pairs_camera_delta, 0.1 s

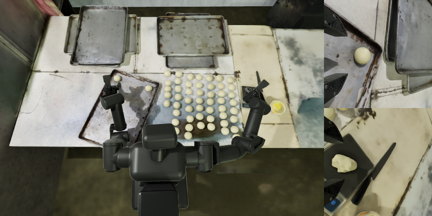R 707 -118 1262, 49 -20 85, 68 70 -22, 69. L -381 -190 1291, -9 -46 88, 99 -10 5, 72. Camera 1274, 1 -33 -95

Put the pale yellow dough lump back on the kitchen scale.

R: position x=-22 y=+21 z=-13 rotation rx=-0.5 ry=+0.1 rz=-0.6 grip=+12 | L: position x=+0 y=+0 z=+0 rotation rx=+0.0 ry=-0.1 rz=+0.0
